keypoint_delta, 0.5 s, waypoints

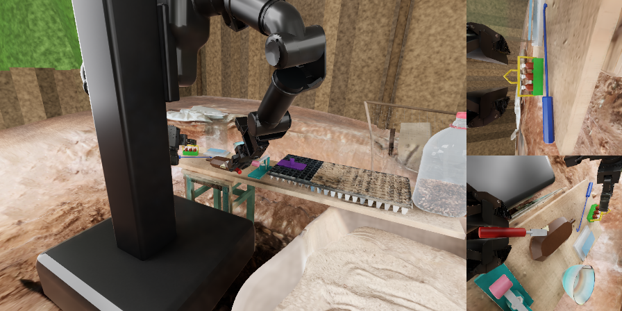R 13 389 979, -29 70 65, 91 0 41, 18. L -245 365 1276, 13 38 92, -99 0 15, 41. Camera 447, 0 32 95, 100 0 0

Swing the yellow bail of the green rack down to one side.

R500500500517500508484500493 L505515542497502500506502498
